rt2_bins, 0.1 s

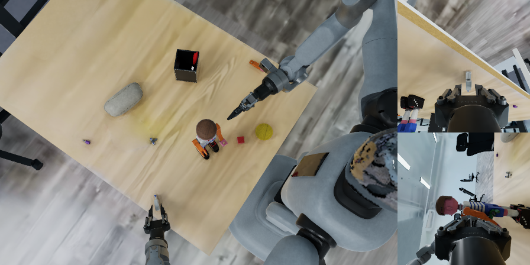R 356 -63 206, 30 95 -1, 6 -3 -100, 8. L 406 338 37, 50 -51 -69, 72 70 0, 32. Camera 251 250 1356, 14 -18 -97, -82 -57 -1

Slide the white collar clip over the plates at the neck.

0 128 128 128 128 128 128 236 129 127 127 128 128 128 177
